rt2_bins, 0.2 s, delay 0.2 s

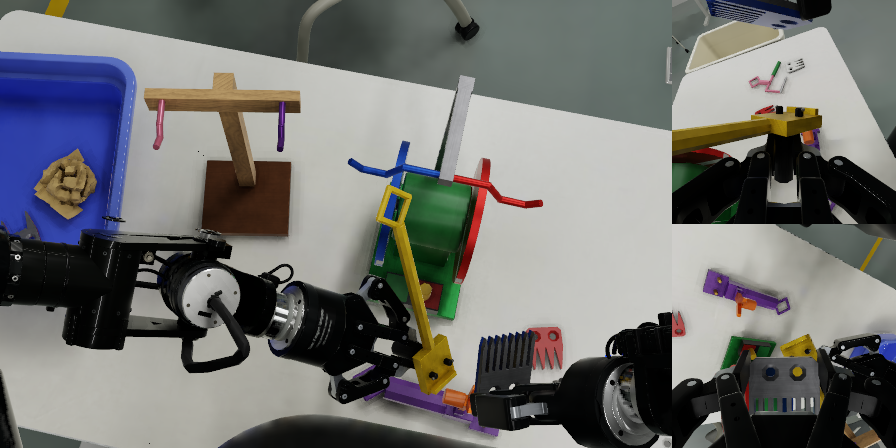R 230 -97 257, 4 46 -89, -41 81 41, 62. L 264 -9 200, 10 -83 -55, -95 8 -29, 17. Camera 78 32 1034, 35 9 -93, 25 -97 0

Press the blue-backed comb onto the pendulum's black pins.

0 129 141 127 126 114 150 193 127 129 139 123 128 121 255
